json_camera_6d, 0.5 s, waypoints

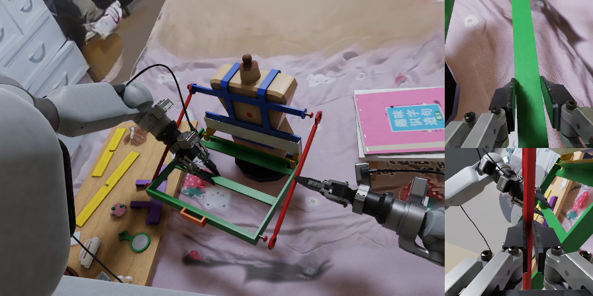R 172 72 765, -84 -26 49, 41 29 86, 10. L -20 83 921, 70 70 14, -53 64 -55, 24. Camera 860, -22 -64 -74
{"right": {"position": [0.172, 0.072, 0.765], "rotation": [0.363, -0.922, 0.137, 0.412, 0.290, 0.864], "gripper": 0.010}, "left": {"position": [-0.020, 0.083, 0.921], "rotation": [0.475, -0.312, -0.823, -0.535, 0.640, -0.552], "gripper": 0.024}}

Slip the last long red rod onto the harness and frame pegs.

{"right": {"position": [0.156, 0.066, 0.772], "rotation": [0.362, -0.922, 0.135, 0.411, 0.288, 0.865], "gripper": 0.000}, "left": {"position": [-0.020, 0.083, 0.921], "rotation": [0.475, -0.312, -0.823, -0.535, 0.640, -0.552], "gripper": 0.000}}
